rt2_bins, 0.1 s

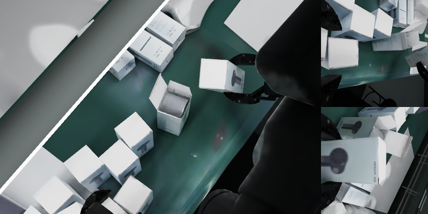R 202 -128 192, 80 31 -52, 50 -82 27, 72. L 214 292 216, 3 -71 -71, -100 -4 0, 81. Camera 87 313 1254, 19 -24 -95, -79 -61 0

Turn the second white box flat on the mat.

0 128 125 124 128 139 122 92 128 128 128 128 128 128 59
